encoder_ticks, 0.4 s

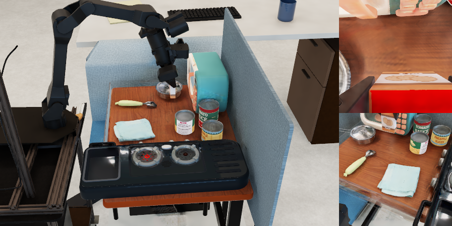R joints 13 103 86 -55 4 13, 397 78 126, 32 0 -95, -1 -100 0, 44. Camera 304 -1073 820, 6 81 -58, 100 -7 0
2195,3219,3024,1427,2096,2194,44

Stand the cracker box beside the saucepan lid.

2234,3270,2972,1528,2106,2214,34
